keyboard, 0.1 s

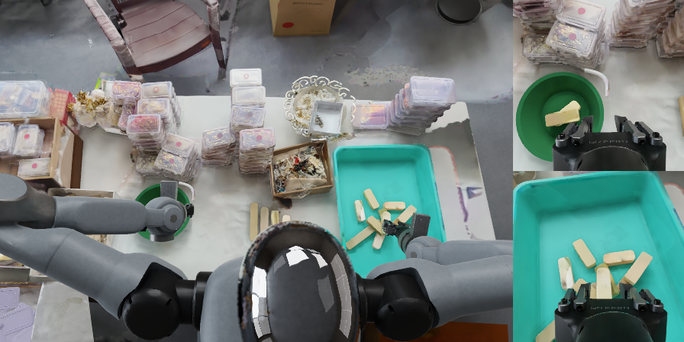R 470 1219 281, 8 87 49, 99 0 -16, 45. L -217 1160 311, -1 94 34, 100 1 0, 35. Camera 1329, 1 94 35, 100 -1 0

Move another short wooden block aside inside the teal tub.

L> a1 r1 x1
